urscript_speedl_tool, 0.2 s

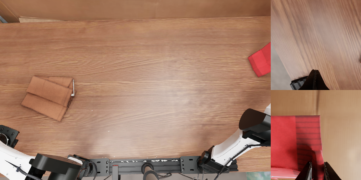R 595 409 413, 85 15 50, 13 -99 7, 12. L -454 736 50, -16 99 5, 35 0 94, 0. Camera 906, 0 94 33, 100 0 0

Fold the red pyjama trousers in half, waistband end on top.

speedl(in_tool([0.002, -0.001, -0.002, -0.02, 0.03, 0.01]), a=5) # right
rq_move(255) # right
speedl(in_tool([0.000, 0.000, 0.000, 0.00, 0.00, 0.00]), a=5) # left
rq_move(255) # left
